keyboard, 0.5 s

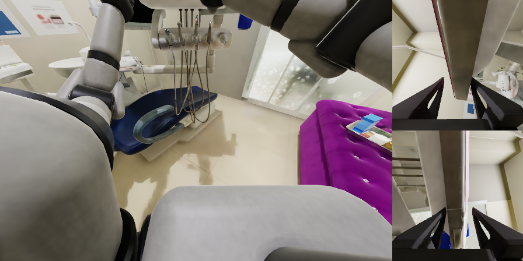R 35 -115 627, -2 -18 98, 0 -98 -18, 55. L -230 -117 668, -9 -22 97, -2 98 22, 55. Base. Camera 1017, 0 72 70, 100 0 0

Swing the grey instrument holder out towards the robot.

R> a7 f11 s30 k1 q1 L> d9 f2 s30 i1
